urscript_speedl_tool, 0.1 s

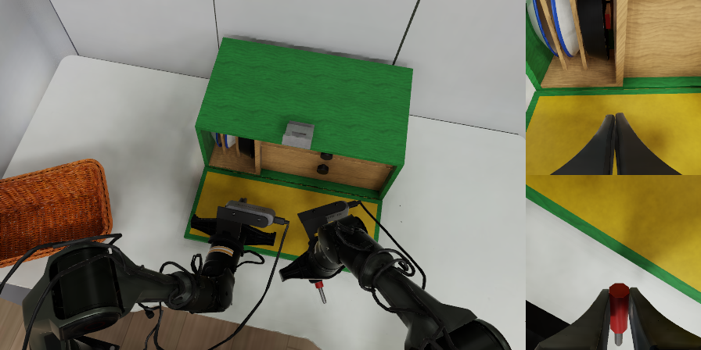R 103 910 221, -9 100 2, 94 8 32, 14. L -42 881 346, 21 43 88, 97 0 -23, 0. Camera 990, 0 91 42, 100 0 0

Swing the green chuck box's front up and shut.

speedl(in_tool([0.033, 0.023, -0.026, 0.05, 0.25, 0.02]), a=5) # right
rq_move(255) # right
speedl(in_tool([-0.059, 0.013, -0.056, -0.04, -0.05, 0.01]), a=5) # left
rq_move(255) # left
